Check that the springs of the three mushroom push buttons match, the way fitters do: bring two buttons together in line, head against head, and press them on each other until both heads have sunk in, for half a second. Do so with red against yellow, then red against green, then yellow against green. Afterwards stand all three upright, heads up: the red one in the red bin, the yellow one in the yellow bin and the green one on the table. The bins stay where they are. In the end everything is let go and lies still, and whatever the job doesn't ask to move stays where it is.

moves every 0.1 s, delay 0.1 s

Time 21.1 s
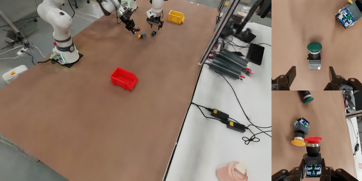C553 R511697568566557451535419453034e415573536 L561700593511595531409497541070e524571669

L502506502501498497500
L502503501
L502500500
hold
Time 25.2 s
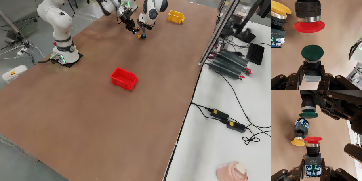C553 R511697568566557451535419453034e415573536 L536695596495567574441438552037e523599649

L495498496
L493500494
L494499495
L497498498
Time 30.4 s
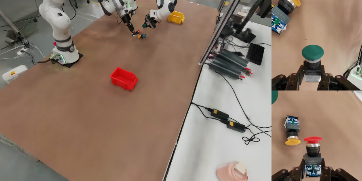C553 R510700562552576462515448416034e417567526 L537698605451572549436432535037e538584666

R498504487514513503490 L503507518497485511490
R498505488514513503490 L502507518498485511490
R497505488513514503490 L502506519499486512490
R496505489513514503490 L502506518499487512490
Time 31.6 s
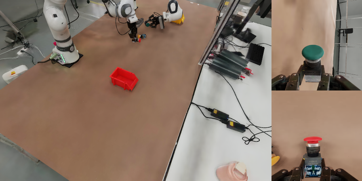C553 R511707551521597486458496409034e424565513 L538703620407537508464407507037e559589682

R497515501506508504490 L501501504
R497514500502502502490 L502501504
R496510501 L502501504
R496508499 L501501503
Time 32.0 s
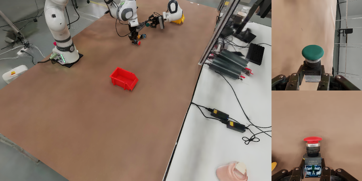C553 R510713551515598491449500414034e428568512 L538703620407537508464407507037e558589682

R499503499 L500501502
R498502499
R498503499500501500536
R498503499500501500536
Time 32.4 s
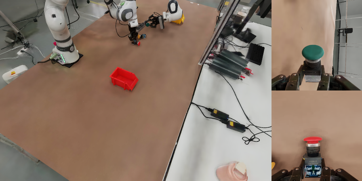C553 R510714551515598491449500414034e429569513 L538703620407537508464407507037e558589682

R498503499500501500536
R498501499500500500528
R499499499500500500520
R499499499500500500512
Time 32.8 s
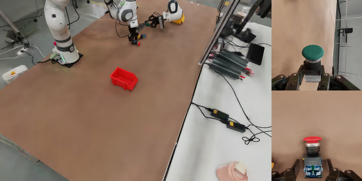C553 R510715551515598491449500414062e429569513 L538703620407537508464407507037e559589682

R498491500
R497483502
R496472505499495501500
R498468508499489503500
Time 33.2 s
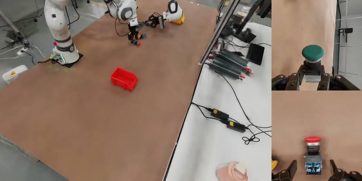C553 R510710552516598491450500413069e427567512 L538703620407537508464407507036e559589682

R507477514500485504500
R516487517500483504500
R521498521500483504500
R521499523501483504500
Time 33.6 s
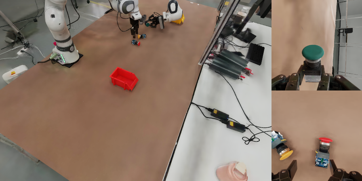C553 R513701557514599493471498404069e426565510 L538703620407537508464407507036e559589682

R522497522501483504500
R522497521501483504500
R521498522500483504500
R520498522501483503500
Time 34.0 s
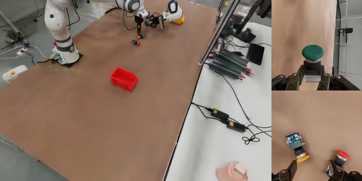C553 R522700567511599497497497400069e432571511 L538703620407537508464407507036e559589682

R513499513501490502500
R511499510501492502500
R510498511500490502500
R512497514501490502500
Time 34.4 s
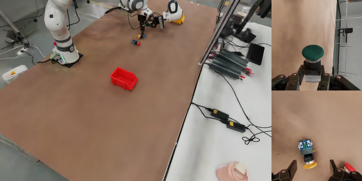C553 R528699572509600499515498401069e437576512 L538703620407537508464407507036e559589682

R509499508501493502500
R507502505501494501500
R505503505500494501500
R504504507500495501500
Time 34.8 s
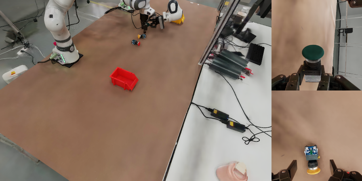C553 R531699576508600501526499403069e440580512 L538703620407537508464407507036e559589682

R505504505500495501500
R506503504501494501500
R503502503501497501500
R501502501
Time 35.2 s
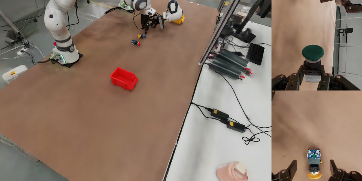C553 R533701578507600502533499406069e442582513 L538703620407537508464407507036e559589682

R500504501
R500503501
R500502501
hold
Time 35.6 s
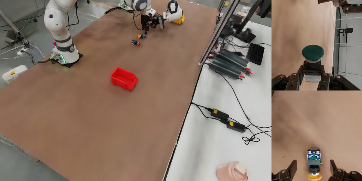C553 R533702578506600502533500406069e442583513 L538703620407537508464407507036e559589682

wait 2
R500508501
R499517500
R500526500
R502527500
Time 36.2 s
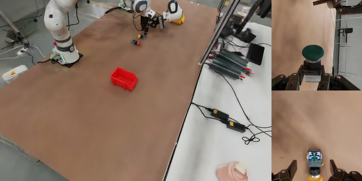C553 R533706578506600502533500406069e443585513 L538703620407537508464407507036e559589682

R503520501
R503515501
R502507500
R501502500
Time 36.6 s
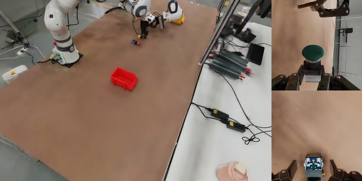C553 R533714578506600502533500406069e446589514 L538703620407537508464407507036e559589682

R501499500500499500460
R501500500499499500460
R500501499499500500460
R500500500500500500460
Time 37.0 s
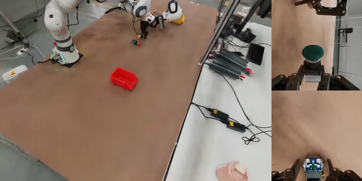C553 R533715578506600502533500406053e446590515 L538703620407537508464407507036e559589682

R500500500500500500460
R500500500500500500460
R500500500500500500465
R500500500500500500466
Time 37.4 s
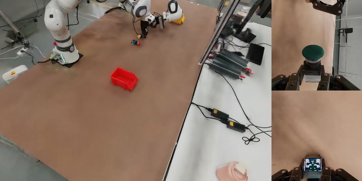C553 R533715578506600502533500406034e446590515 L538703620407537508464407507036e559589682

R500492500500500500466
R500484500500501500490
R500478500500509498490
R499478500500516495490
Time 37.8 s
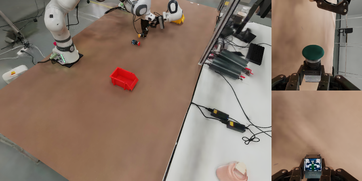C553 R534711578507600502530500405034e445588515 L538703620407537508464407507036e559589682

R501485500499518493490
R504490501499518493490
R508493500500518493490
R510493500501517493490
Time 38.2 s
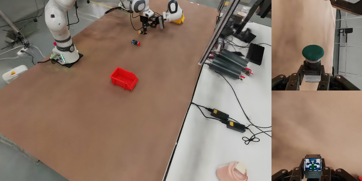C553 R535704579516599499504498400034e440583518 L538703620407537508464407507036e559589682

R509494500501517493490
R508495501501518493490
R509495502501518492490
R510495502502517492490
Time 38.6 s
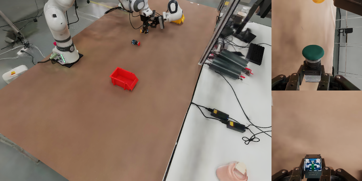C553 R539702579525597496477501403034e438582522 L538703620407537508464407507036e559589682

R510495501503517492490
R510495500503517492490
R510495501503517492490
R510496502504517492490
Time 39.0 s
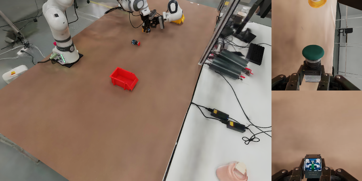C553 R543700580534594493453510412034e435583526 L538703620407537508464407507036e559589682

R511496502504516492490
R511496501504516491490
R510495502505516491490
R510495503505516491490
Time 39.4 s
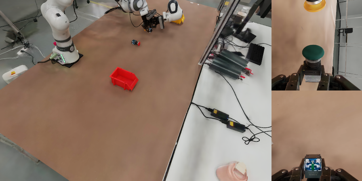C553 R547699580542590490435522427034e433584531 L538703620407537508464407507036e559589682

R510495502506516491490
R511495503506516490490
R509497505506515491490
R507497507506515491490
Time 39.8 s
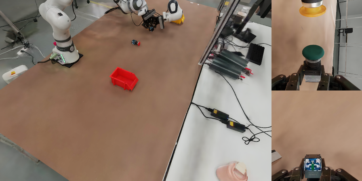C553 R551697582550585487424537447034e430586536 L538703620407537508464407507036e559589682

R504499508505511493490
R500500507503506495490
R499501506503505497490
R500500505502505497490
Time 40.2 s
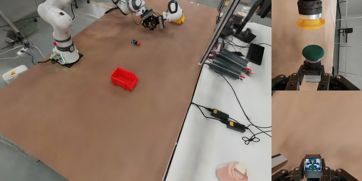C553 R552697585555582485420547461034e427589541 L538703620407537508464407507036e559589682

R499500505501503497490
R499501505
R499500504
hold
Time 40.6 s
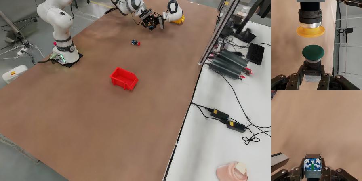C553 R551697587557581484420549465034e426590543 L538703620407537508464407507036e559589682

hold
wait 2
R499500504 L502499497
R497501507 L504499494
R497501505 L503499494
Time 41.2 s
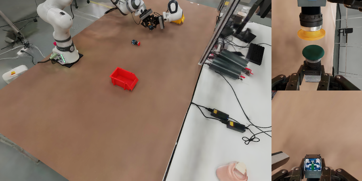C553 R551697589557580485421550465034e426590543 L539703619407537508463407507036e559589682

R498501503 L501498496
R500500502 L501498497501501501490
R499501505 L502498495
R498501505 L502499495
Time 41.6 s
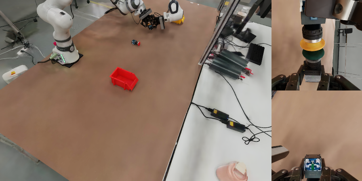C553 R550697590558580485421550465034e425591544 L540702617407536509464407507036e559591681

R498501505 L501500496
R499501505 L501498495
R499501506 L501498494
R498501506 L501498495
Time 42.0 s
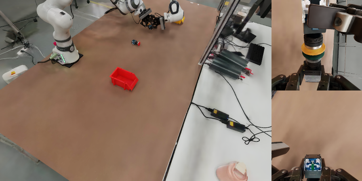C553 R550698591557580484421550465034e425591545 L540702617407536509464407507036e559592680

R498501505 L500498496
R499501504 L500499497
R499501503 L500499497
R499501503 L499499497
R499500503 L500499498
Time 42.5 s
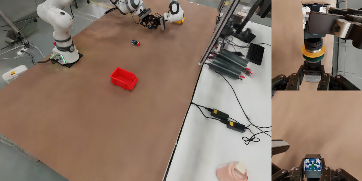C553 R550698592557580484421550465034e425592545 L540702616407536509464407507036e559592680

R499500503 L499499498
R499500503 L500499498
R500500502 L500499498
R500500502 L500499498
R500500502 L500499498
R499500502 L500499498
R499500502 L500499498
R499500502
R502498493 L497501507
R504497485 L495503516
R504496479503503503490 L496505518496499498490
R503497477504506505490 L500505515493498496490
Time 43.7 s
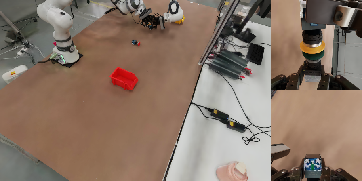C553 R551697589557581485420550466034e426591544 L539703618407536508464407508036e559591681

R495501484506509509490 L507502499489496494490
R488507488508511511490 L510501487485495493490
R485509491508512512490 L513501481483494492490
R487508489508513512490 L512501484484495492490
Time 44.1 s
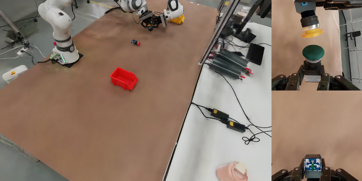C553 R548699584544589487411542484034e429588538 L543704615411545495455413522036e558584685

R487508490507513512490 L512501485484495491490
R487508491507513512490 L512501483484495491490
R486509491505514513490 L511501483484495492490
R487510491505514513490 L512501483483495492490
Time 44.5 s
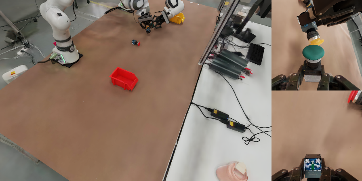C553 R542702581526596490404526506034e433588534 L549703606418553476442427537036e557580689

R490512493504514512490 L513501483483495492490
R492515494504514512490 L512501484484495491490
R496517496502514512490 L511500483484496491490
R500517497502513512490 L511500482484495491490
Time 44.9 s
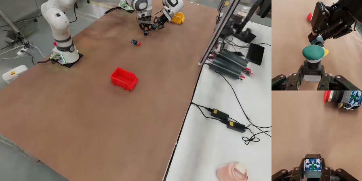C553 R538708579506600493404508528034e437592532 L555703597428554457431446548036e557578693

R501515497501508507490 L512501483484495491490
R501513497500503502490 L513503483484495491490
R499508498 L512503482484495491490
R499506498 L513503481484495491490
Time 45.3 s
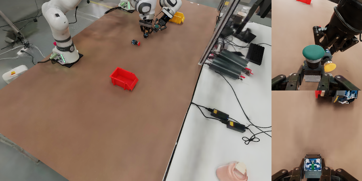C553 R538714579497600495407499537034e442600531 L561703588439551439421468553036e560580696

R501503495 L511509484484495490490
R501502495 L510514486484495490490
R501503495499500500536 L505519494488496493490
R501503495499500500536 L501520500492497496490
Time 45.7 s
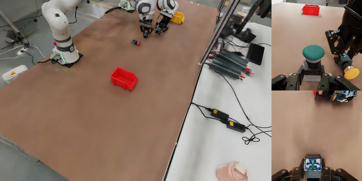C553 R538714580497600495407499537034e442600532 L566706581450543425415491551036e565586698

R501503495499500500536 L500515503496499497490
R501501495499500500528 L499511502
R501499497499500500520 L499506501
R500499498500500500512 L499506501
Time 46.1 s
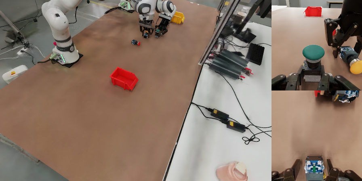C553 R538715579497600494407500537062e442600532 L566711581453540421413496550036e569592700

R499491499 L499506502
R499483500 L499505503e504506505
R499473499502494503500 L499506504501501499534e505506506
R498470498503488506500 L499506504501501499534
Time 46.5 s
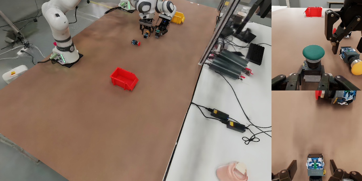C553 R538710579497600494406499535070e442598531 L566711580453539421413496550036e569592700

R498478491506486508500 L499506504501501500534
R498487486507484508500 L498501502500501500527
R496495483508484508500 L499499501500500500517
R495496484508484507500 L500500501500500500507
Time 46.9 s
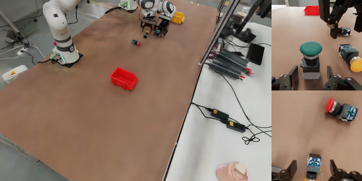C553 R537702574487599500402487514070e444595525 L566713581453540422414496550066e570594701

R494495484508484507500 L503495507
R495496483509484506500 L507490512
R495497483510484506500 L511484520501500499500e497484519
R495497483510485506500 L511482522503500499500e494480519
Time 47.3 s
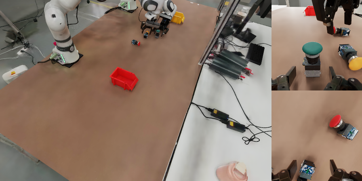C553 R536701567477597508403478487070e447594518 L568710584453540422413497550070e569591703

R494497483510485506500 L506482522506498497500
R496498484510485505500 L500482522509498495500
R496499483511485505500 L484487517510497495500
R496499483511485504500 L475490512509497495500
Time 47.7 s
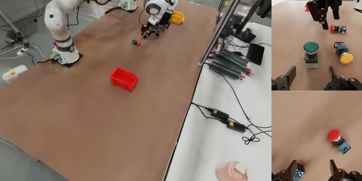C553 R533699559467593515411474462070e450595511 L570703593457550425412496548070e563579708

R496498483512485504500 L470496509509496495500
R495498484512485504500 L472496508509496494500
R495500484512486504500 L472494506509496494500
R496500483512486503500 L471496507509496494500
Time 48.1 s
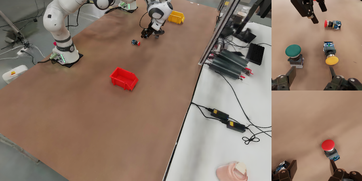C553 R531699551457588522424478439070e453598504 L559700596465563430410497543070e552568706

R496500484512487503500 L473497506508497495500
R497499487511490503500 L478498504507497496500
R498500491509492502500 L484499503505497497500
R497500491509492501500 L490503499503498497500
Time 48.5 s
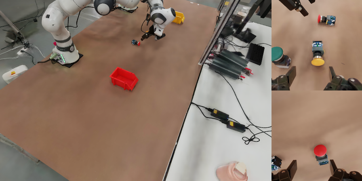C553 R530699544449581528438487423070e455603498 L548699598473573437408499538070e543562702

R497500491508492501500 L494506497502499498500
R497501491508494501500 L497507495
R498501494506495501500 L499506495501499500500
R497502499504496501500 L500503497
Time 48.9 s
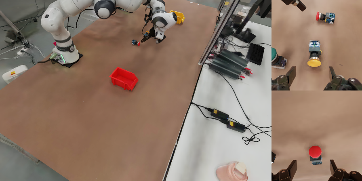C553 R528699541445578531445495416070e457605496 L546701597475575439407500537070e543562700

R497503502503497501500
R496506502503497500500
R495507501504497500500
R497503501
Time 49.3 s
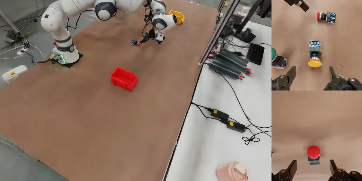C553 R527701541443576532450498413070e457607495 L546701597475575439407500537070e544563699

hold
hold
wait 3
R498508502 L497507497
R496516504 L495515494
